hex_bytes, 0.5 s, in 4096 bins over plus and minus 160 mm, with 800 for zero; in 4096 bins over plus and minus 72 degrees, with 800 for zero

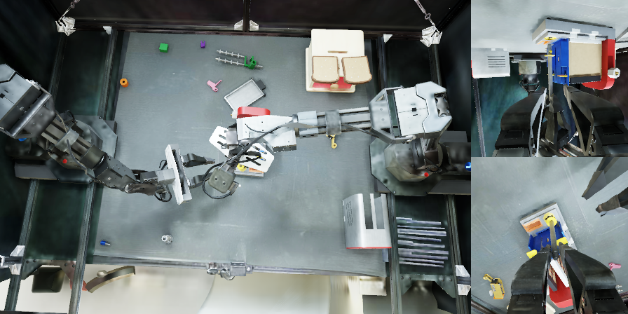R 11 890 237, -3 100 0, -86 -2 51, 8. L -64 919 220, 87 42 26, -29 1 96, 21. Camera 1035, -1 97 26, 100 1 0

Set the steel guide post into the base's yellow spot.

7E37F68458027F2803FFF800800800800800800A17
